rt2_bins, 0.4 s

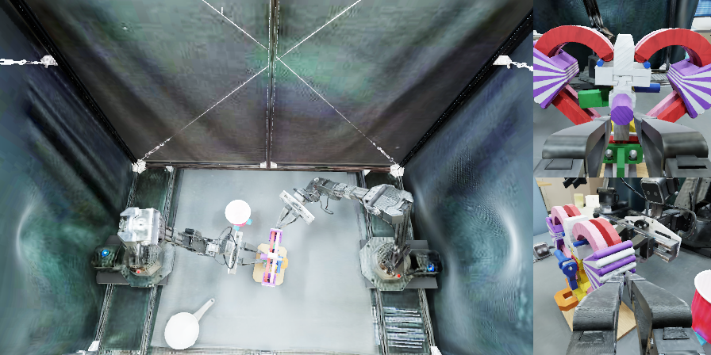R 100 -39 178, -72 69 -8, 69 72 -1, 0. L -3 22 135, -14 -99 -2, -99 14 0, 19. Camera -219 16 1240, 44 -1 -90, 1 -100 1

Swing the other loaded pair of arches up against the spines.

0 128 128 128 128 128 128 255 127 128 127 128 128 126 222
